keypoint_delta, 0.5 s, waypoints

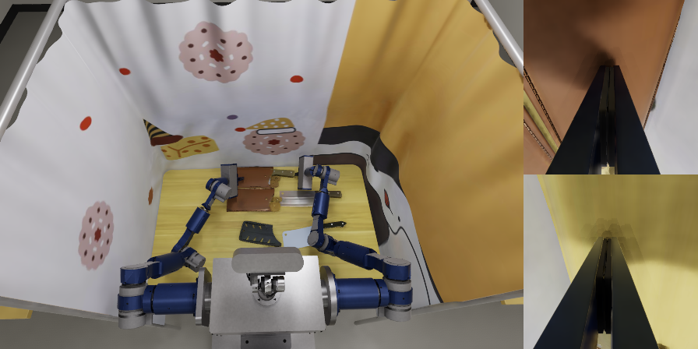R 191 1349 739, -14 89 43, -6 42 -90, 0. L -96 1345 714, 34 79 51, -3 -54 84, 0. Camera 1369, 1 88 48, 100 -1 0

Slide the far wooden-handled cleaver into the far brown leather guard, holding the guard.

R489499502499501500499501500
